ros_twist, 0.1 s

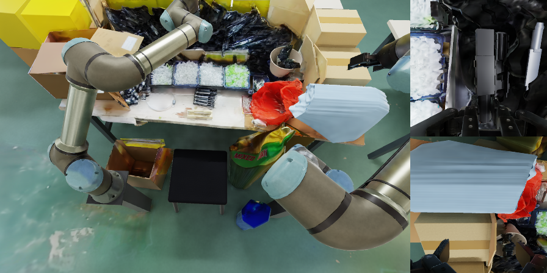R 378 -529 424, 48 3 -88, -1 100 3, 88. L 791 112 215, 34 0 -94, 94 0 34, 21. Camera -189 0 972, 44 3 -90, 5 -100 -1

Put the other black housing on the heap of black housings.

right_twist: {linear: {x: 0.000, y: 0.000, z: 0.000}, angular: {x: 0.00, y: 0.00, z: 0.00}}
right_gripper: {position: 0.088}
left_twist: {linear: {x: -0.001, y: -0.001, z: 0.006}, angular: {x: 0.04, y: -0.02, z: 0.00}}
left_gripper: {position: 0.031}
